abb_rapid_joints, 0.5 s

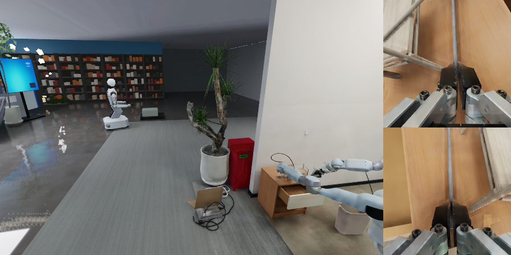R joints 34 60 -85 66 62 -11 -34, 700 -29 384, 38 59 -71, 93 -23 30, 3. L joints -19 -66 59 -27 -35 -36 65, 732 100 387, 21 -76 -61, -81 22 -55, 4. Camera -629 1500 1481, 93 -20 -32, -22 -98 0
T_ROB_R: MoveAbsJ [34.4,59.7,-84.8,65.8,61.7,-10.6,-33.6], vmax, fine, tool0;
T_ROB_R: g_MoveTo 3.5;
T_ROB_L: MoveAbsJ [-19.2,-65.6,58.5,-27.2,-35.0,-36.4,65.1], vmax, fine, tool0;
T_ROB_L: g_MoveTo 3.5;

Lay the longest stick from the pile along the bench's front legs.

T_ROB_R: MoveAbsJ [34.6,60.3,-84.4,65.8,60.8,-12.5,-34.1], vmax, fine, tool0;
T_ROB_R: g_MoveTo 0.0;
T_ROB_L: MoveAbsJ [-17.7,-66.1,56.4,-25.5,-34.8,-37.3,65.6], vmax, fine, tool0;
T_ROB_L: g_MoveTo 0.0;
